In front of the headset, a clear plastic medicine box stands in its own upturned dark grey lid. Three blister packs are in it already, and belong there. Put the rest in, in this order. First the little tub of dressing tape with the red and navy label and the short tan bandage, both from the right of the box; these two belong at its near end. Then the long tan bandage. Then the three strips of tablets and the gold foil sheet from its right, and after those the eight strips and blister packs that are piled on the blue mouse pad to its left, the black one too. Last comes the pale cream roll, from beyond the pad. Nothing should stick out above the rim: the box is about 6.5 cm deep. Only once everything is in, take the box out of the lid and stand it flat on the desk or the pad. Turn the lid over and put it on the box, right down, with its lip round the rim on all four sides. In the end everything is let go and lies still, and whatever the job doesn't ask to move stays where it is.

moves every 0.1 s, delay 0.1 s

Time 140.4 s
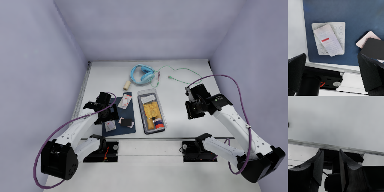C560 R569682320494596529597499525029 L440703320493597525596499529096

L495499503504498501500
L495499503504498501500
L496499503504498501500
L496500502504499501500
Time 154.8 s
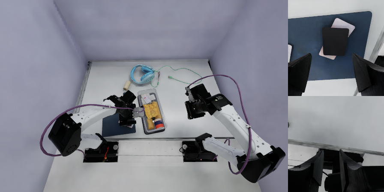C560 R569682320494596529597499525029 L470703322525597500507498400075

L504500494499506494500
L505499496499505494500
L506499496498504494500
L506499496498503494500
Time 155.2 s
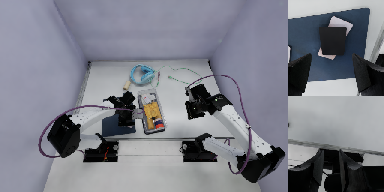C560 R569682320494596529597499525029 L470704321525597499503499400075

L506499496498503494500
L505499496499502495500
L504499497499502497500
L503500498
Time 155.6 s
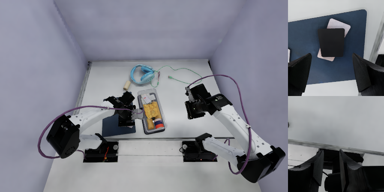C560 R569682320494596529597499525029 L471704321529596498501497400075

L501500500
hold
hold
hold
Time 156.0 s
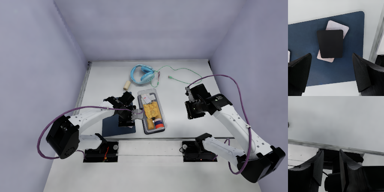C560 R569682320494596529597499525029 L471703320530595497500497400075

L499511502500501505500
L497521503500503510500
L497528503501503510500
L496530503502502508500
